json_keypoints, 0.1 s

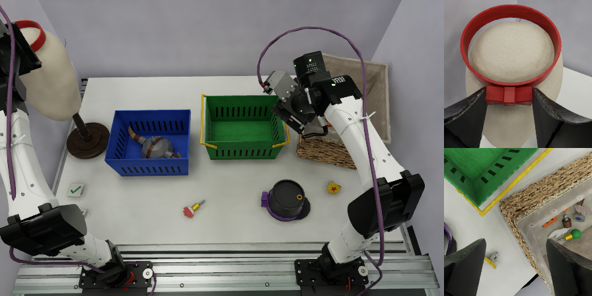R 379 -220 244, 51 13 -85, 72 -60 34, 64. L 410 473 454, 91 35 -21, 37 -93 6, 46. Camera -162 3 941, 53 0 -85, -1 -100 0
{"right": {"points": [317.8, -236.5, 345.8, 348.5, -195.4, 229.5, 409.0, -245.6, 257.8]}, "left": {"points": [300.8, 430.8, 480.2, 422.3, 442.8, 456.3, 397.9, 503.7, 452.7]}}

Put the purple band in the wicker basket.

{"right": {"points": [295.8, -212.1, 345.2, 318.8, -174.0, 226.0, 382.6, -222.1, 252.8]}, "left": {"points": [299.3, 430.6, 484.3, 412.5, 463.8, 460.2, 405.0, 482.6, 459.1]}}
